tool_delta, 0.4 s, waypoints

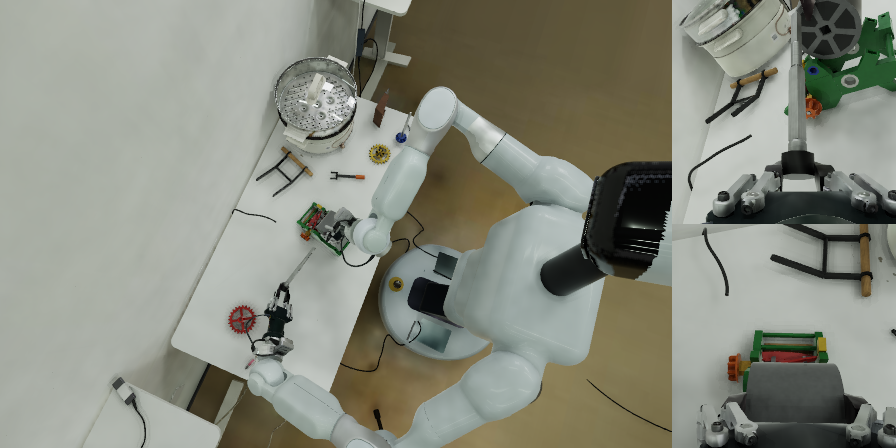R -18 1171 277, -39 86 32, 64 0 77, 78. L -180 1202 64, 7 48 87, 76 54 -36, 28. Camera 1336, 0 97 23, 100 0 0

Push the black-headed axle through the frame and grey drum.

R487500521500500498458 L475526524502479521472
